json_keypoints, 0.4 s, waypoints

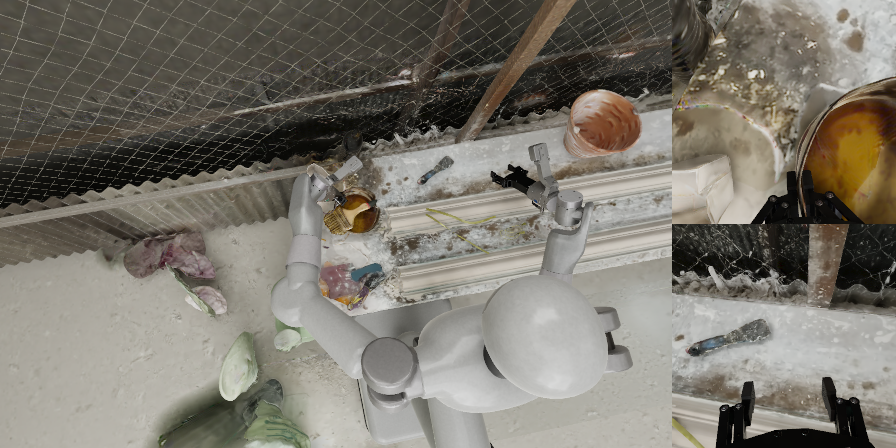R 501 -296 199, 74 21 -64, 23 -97 -6, 58. L 559 214 61, 21 -39 -90, -83 -55 5, 5. Camera 98 322 1357, 27 -5 -96, -17 -99 1
{"right": {"points": [412.1, -321.5, 275.8, 492.1, -258.2, 201.4, 510.0, -334.2, 197.0]}, "left": {"points": [534.3, 260.5, 169.4, 548.6, 207.5, 62.0, 569.3, 221.1, 60.8]}}

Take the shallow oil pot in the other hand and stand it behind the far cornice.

{"right": {"points": [412.2, -321.6, 275.6, 494.9, -270.1, 200.5, 507.1, -322.1, 197.5]}, "left": {"points": [534.5, 258.0, 178.6, 551.4, 206.2, 71.3, 568.0, 217.3, 70.4]}}
